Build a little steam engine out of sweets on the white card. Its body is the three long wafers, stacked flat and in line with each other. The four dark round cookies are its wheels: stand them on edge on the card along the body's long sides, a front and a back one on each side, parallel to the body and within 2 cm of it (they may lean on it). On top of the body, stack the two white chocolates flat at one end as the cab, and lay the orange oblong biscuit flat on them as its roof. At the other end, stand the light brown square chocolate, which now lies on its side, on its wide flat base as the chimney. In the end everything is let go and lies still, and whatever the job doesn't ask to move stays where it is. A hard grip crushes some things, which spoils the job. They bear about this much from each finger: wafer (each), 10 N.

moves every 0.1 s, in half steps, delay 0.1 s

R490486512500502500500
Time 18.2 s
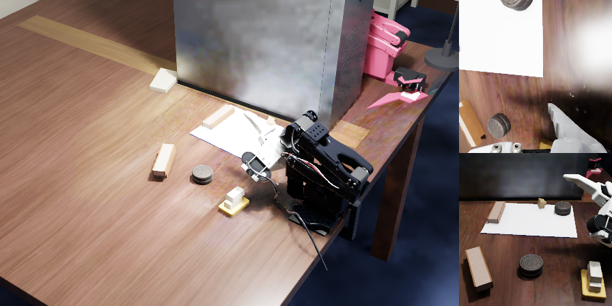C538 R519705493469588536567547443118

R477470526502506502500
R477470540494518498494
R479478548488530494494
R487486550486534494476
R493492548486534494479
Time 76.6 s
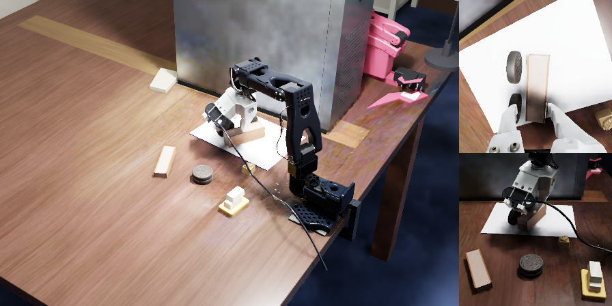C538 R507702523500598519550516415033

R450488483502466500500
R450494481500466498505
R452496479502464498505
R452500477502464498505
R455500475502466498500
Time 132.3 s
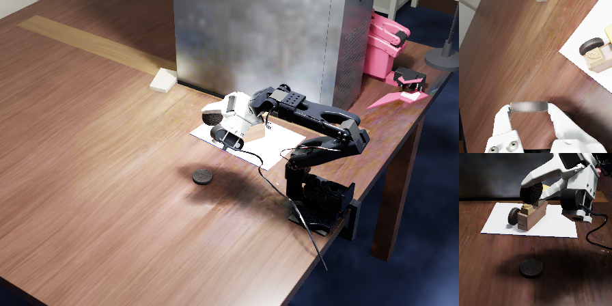C538 R494683501437562547576560524040

R547490529517500464490
R555486535513510468490
R559494533511510468490
R563508529507510466490
R565520525503510464490
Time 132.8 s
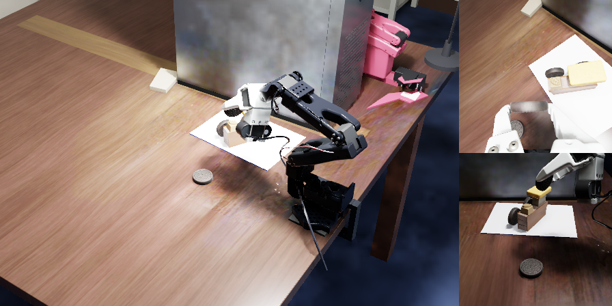C538 R507682508458571556590526535040

R561532523501506466490
R557544525501504466490
R536534515498502478490
R524540515496498480490
R524558521495492474490
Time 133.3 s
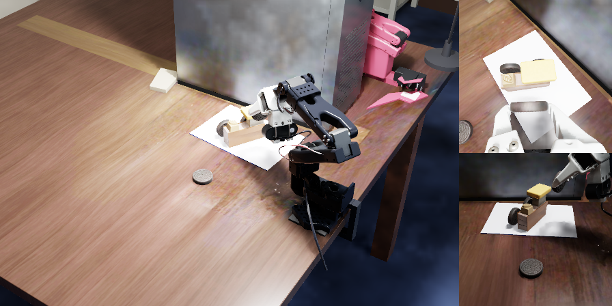C538 R520688514479577560595500533040

R522552512492494478490
R512548512494492484490
R504550518494490484490
R504550514490490486490
R502536508494494490490
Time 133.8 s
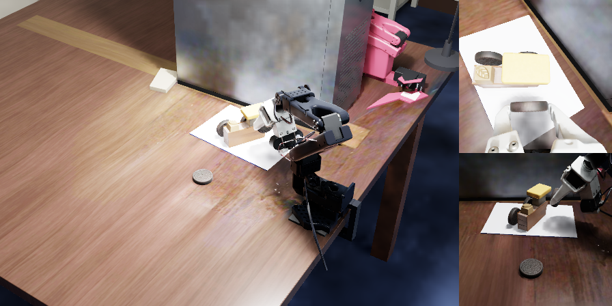C538 R523699520487581557590486540040

R498528506496496496490
R494524508
R494522508498496498490
R494516508
R496516504
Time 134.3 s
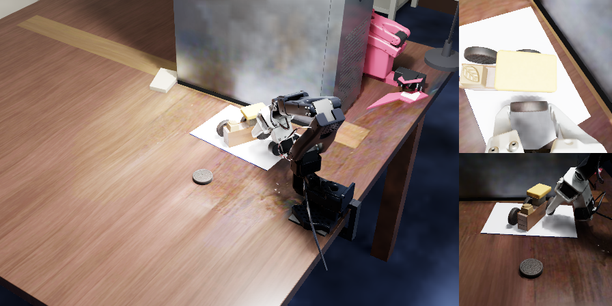C538 R522705522488582556589484542040

R496516504
R494512506
R494514506500496498490
R494510504
R498506500498498500514
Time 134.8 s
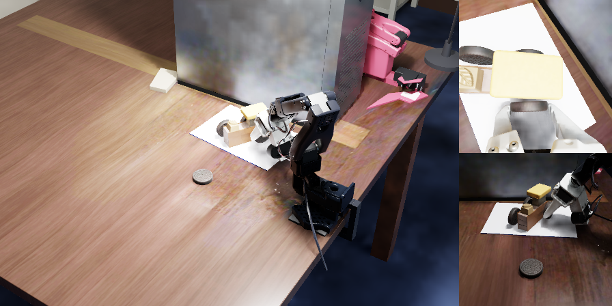C538 R521709524489582555589483543040

R498502500500498500510
R498502500500498500507
hold
hold
hold
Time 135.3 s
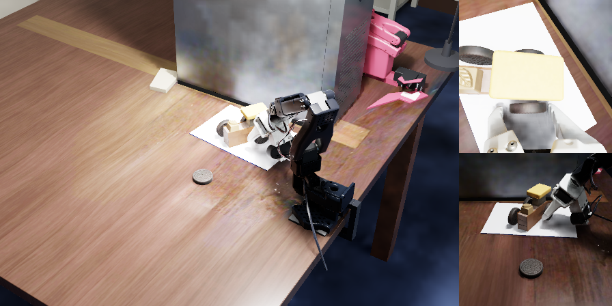C538 R521709524489582555589483543048

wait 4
R504496500500502500500
R510494500500504500500
R504478494498504502500
R498464486
R492450482504508514500
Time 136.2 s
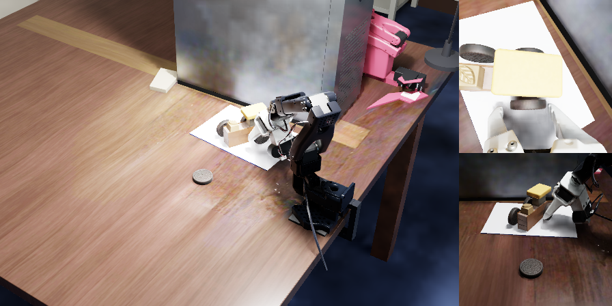C538 R522707523489583554589483543048

R488442478506514522500
R479444474505514528500
R471448473505512532500
R467464471501508532500
R463476469499506532500
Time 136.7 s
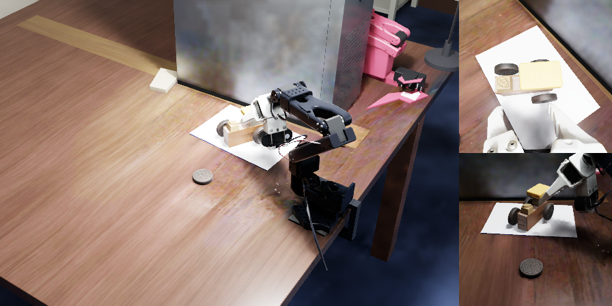C538 R516694517477578559594502533048

R478490478485536546500
R496498492473566559500
R504506496467574561500
R502504496467574561500
R500502496465572561500
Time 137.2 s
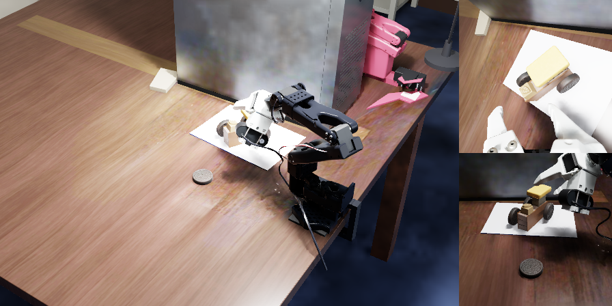C538 R513691514468574560584551482048

R500502498465572561500
R502502498465572561500
R502502496465572561500
R500502498465572561500
R500504498463572561500
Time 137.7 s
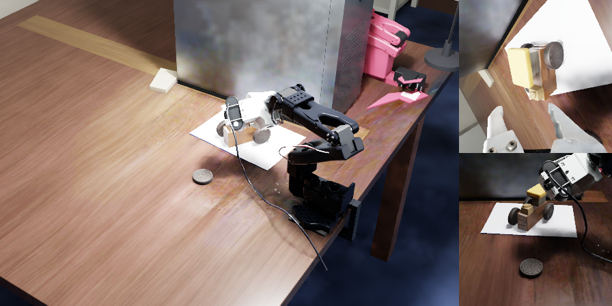C538 R512691514466573559510565425048

R482496486475540545500
R463488475489508534500
R459492469491500532505
R461496467491498534506
R465504463487498532505
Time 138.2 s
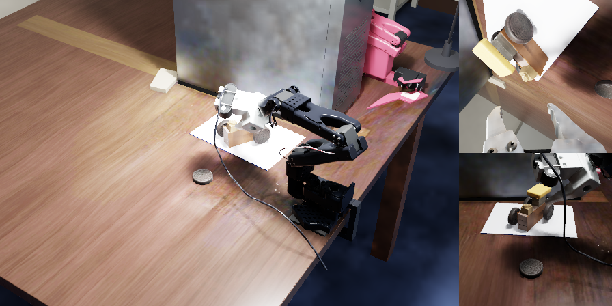C538 R505689509453569555469545417050

R465506463485498532500
R467510463485496530500
R469514461483496528500
R471520459481496528500
R473524459479494526500
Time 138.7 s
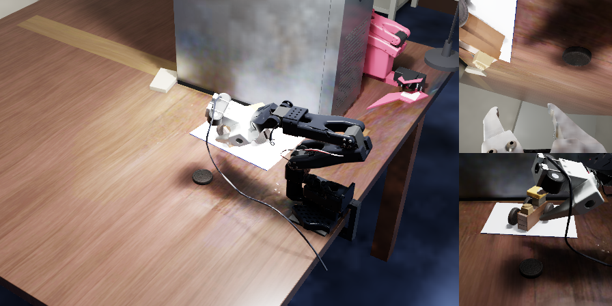C538 R496691500433559545461523411053

R477530463480494522500
R481532470482496516500
R489534474484496510500
R494524484490498504500
R496522490494498500500
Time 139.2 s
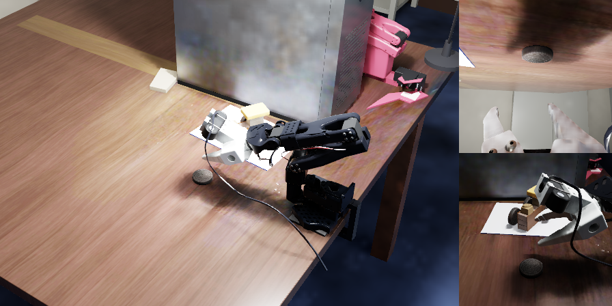C538 R490697492421551534462503407053

R496522492
R498526494496498496500
R498520496
R500520494496498498500
R498518494
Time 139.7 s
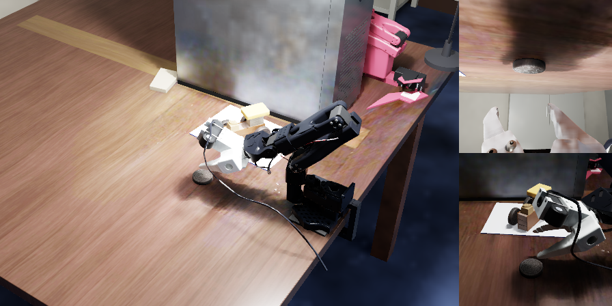C538 R489701490419550531465501406053

R498520494496498498500
R500516496
R502508498
R502504498
hold
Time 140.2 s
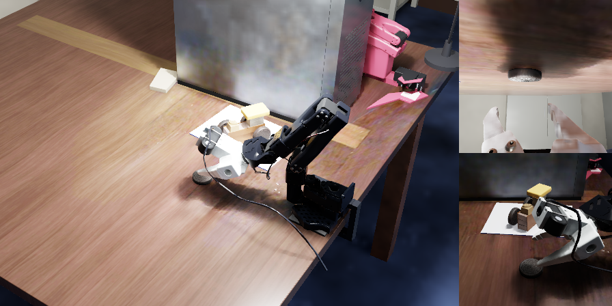C538 R488704490419551529466501406053

hold
hold
R494512506500502502500
R490520512
R496526512500504496500
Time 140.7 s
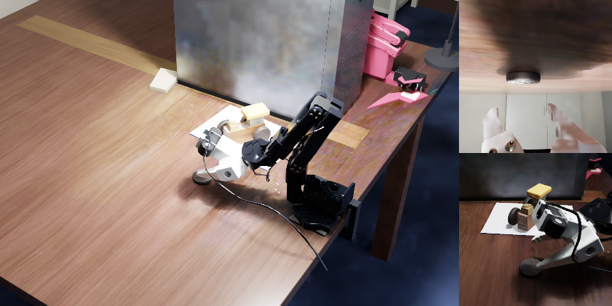C538 R487706489419550529467500406053

R494518510
R496516508
R498512508
R496512506
R496514506
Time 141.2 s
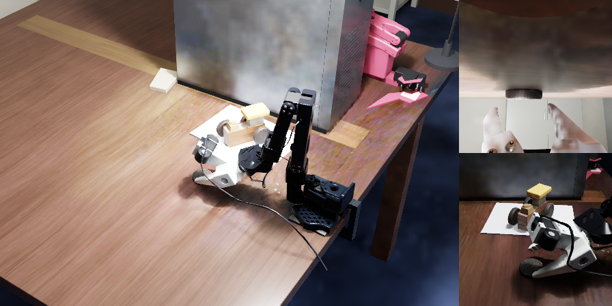C538 R486710490419551529466500406053

R498508506
R498506506
R498506508
R498504506500502502476
R500500504500502502476
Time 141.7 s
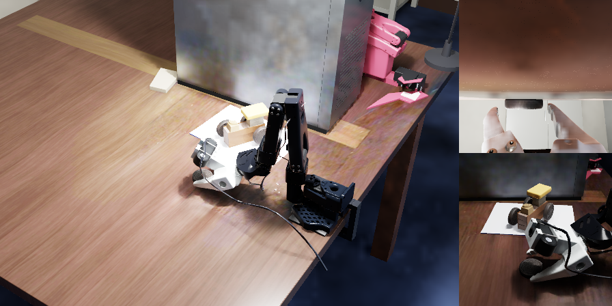C538 R486712491419551529466500406050

R500500506500502500483
R500500504500502500490
R500498504500502500490
R500500502500502500490
hold
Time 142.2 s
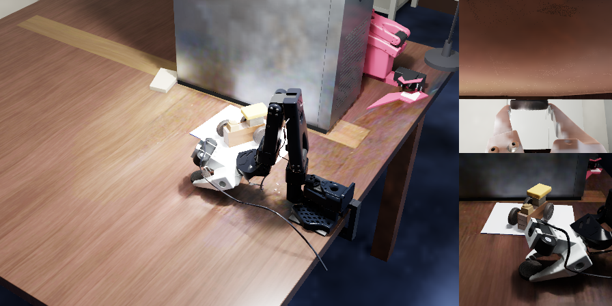C538 R485712491419551530466500406040

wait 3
R504486502502500496490
R510474504502502492490
R512454516508504490490
R515448526514504484490
R519452532514506482490
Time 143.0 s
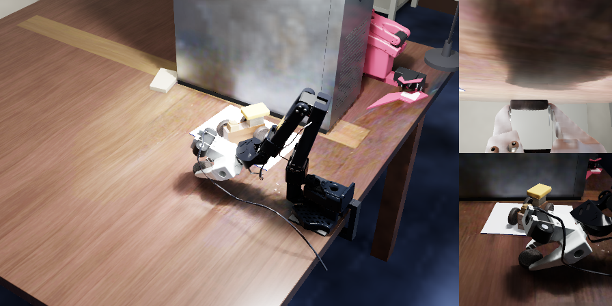C538 R487707494425557533463505407040

R527464535512508478490
R514478522541476471490
R502490508565444463490
R500498500569438458490
R502500500569438458490
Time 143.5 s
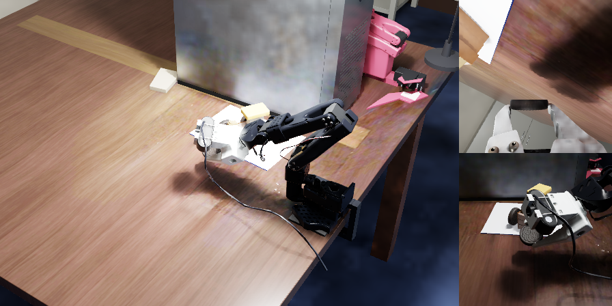C538 R491701499434563540492547412040

R502500500569438458490
R502502500569438458490
R502502498567438455490
R502500500567440457490
R502502500567438457490
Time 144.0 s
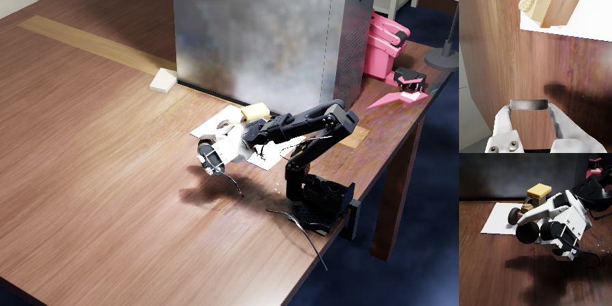C538 R491700499434563542557578474040

R502502500569438456490
R502502500567438455490
R502502500567438453490
R518496514539470461490
R533492529511502470490
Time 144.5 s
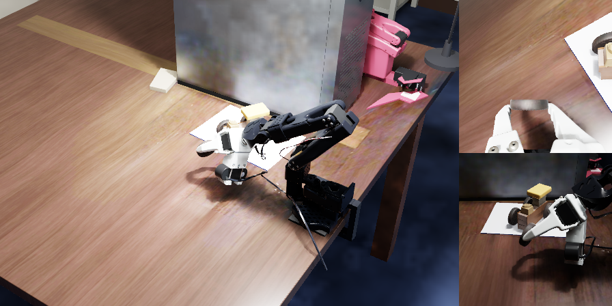C538 R492701499437565544576539552040

R537488535507508472490
R539492535505508470490
R543500533501508470490
R547506533499510470490
R541516533497508472490
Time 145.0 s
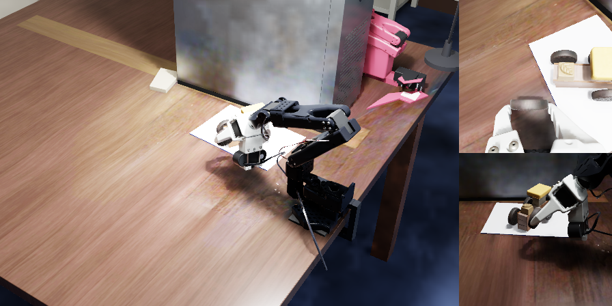C538 R502700508459577550586514549040

R529520533496506478490
R521520526496504482490
R512512514498502490490
R502512512
R498516512
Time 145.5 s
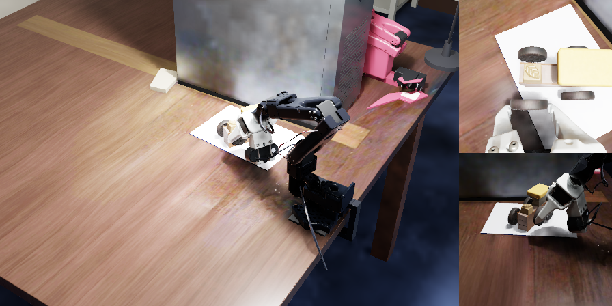C538 R509704514474584548590502544040

R500516510500500496490
R500514508
R500510508
R498510506
R496510508
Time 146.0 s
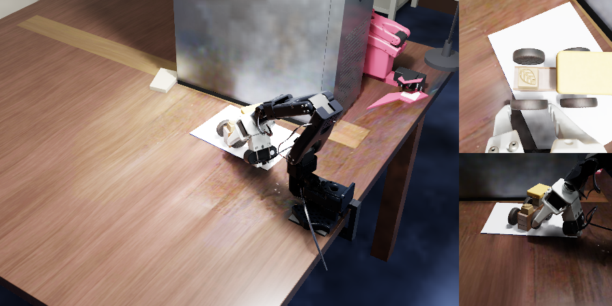C538 R509707516476584549590501544040

R496512508
R498508504
R498502502500498500514
R498500500500498500510
R498500500500498500507
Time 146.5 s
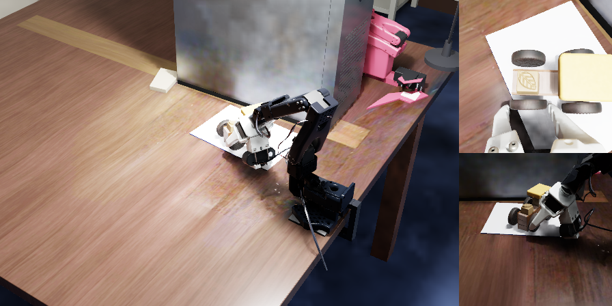C538 R508709517476584549590501544045

R500500500
hold
hold
hold
hold
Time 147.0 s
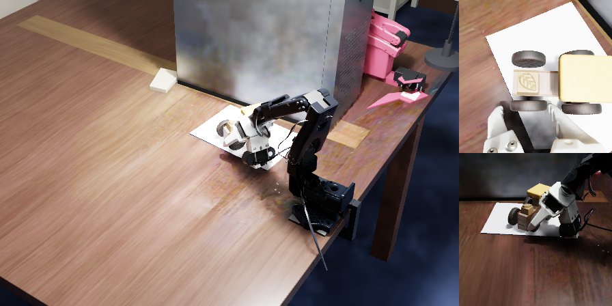C538 R508709518476584549590500544048

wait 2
R502498500500502500500
R504496500
R506484488498500498500
R505474476496496498500
R501468458496488500500
R497466440498482502500
R497480460500486502500
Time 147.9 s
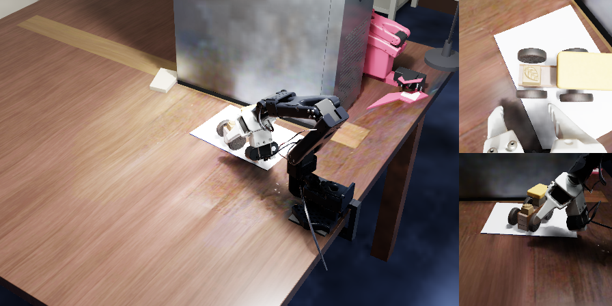C538 R509703512474585547588501547048

R499494462500486502500
R503500450496482500500
R501498452498480500500
R499498464498484500500
R503502470498488500500
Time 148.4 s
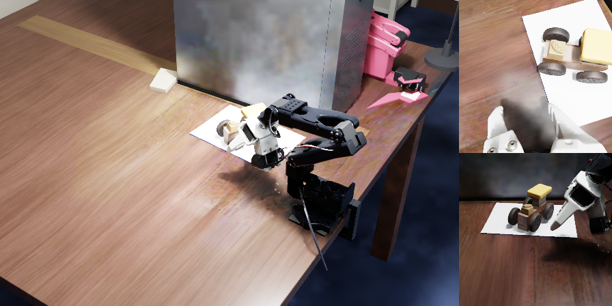C538 R509700502467585542581502559048

R505504474498490500500
R504504478498492500500
R504504480498492500500
R504504482498492500500
R506504482498492498500
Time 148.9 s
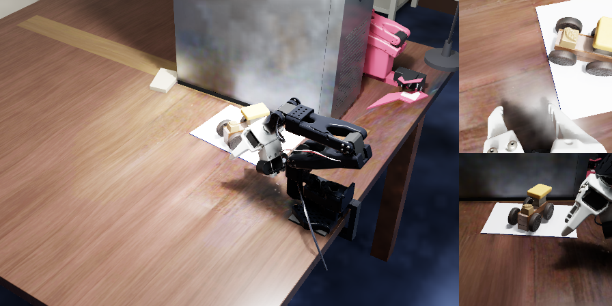C538 R510701497464585539576503565048

R504504482498492498500
R502504486498494500500
R502504492
R502504494
R502504494
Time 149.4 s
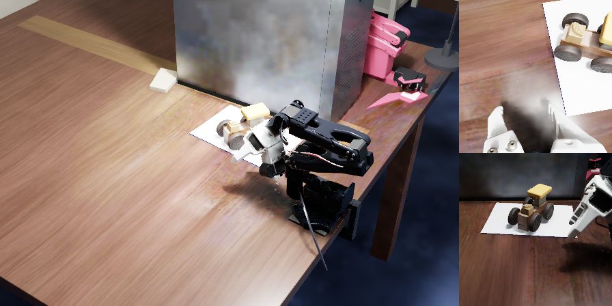C538 R510701494462585537574504568048

R502506496
R502504496
R502502498
hold
hold
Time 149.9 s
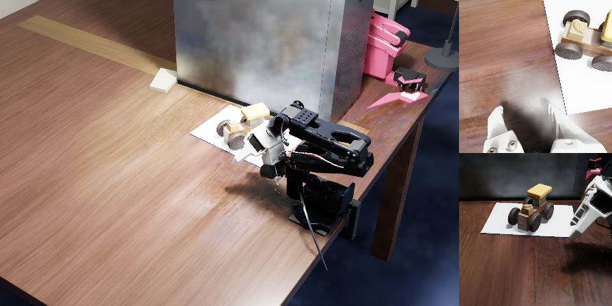C538 R510701494462585537573503568048

hold
hold
hold
hold
hold
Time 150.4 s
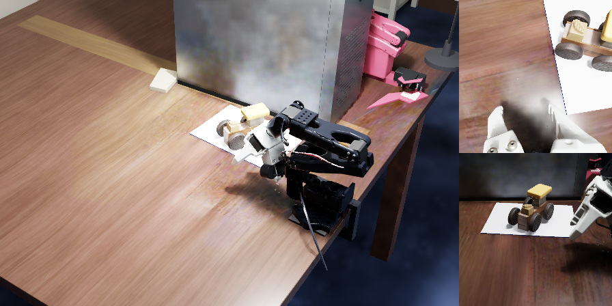C538 R510701494462585537573503568048

hold
hold
hold
hold
hold
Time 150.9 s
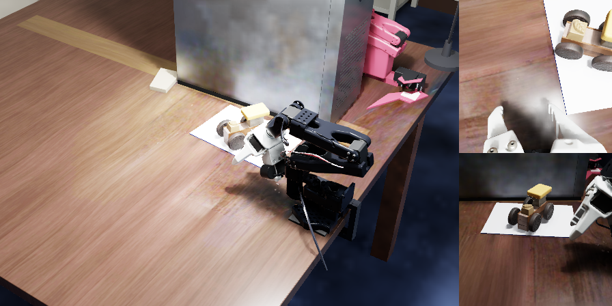C538 R510701494462585537573503568048

hold
hold
hold
hold
hold
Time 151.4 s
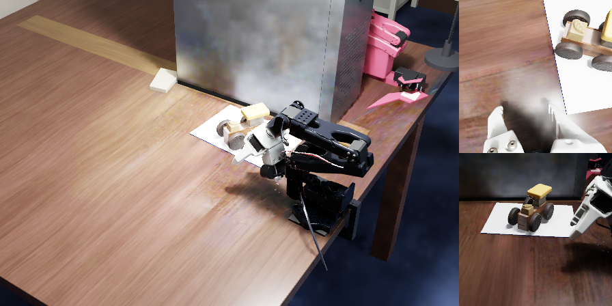C538 R510701494462585537573503568048

done
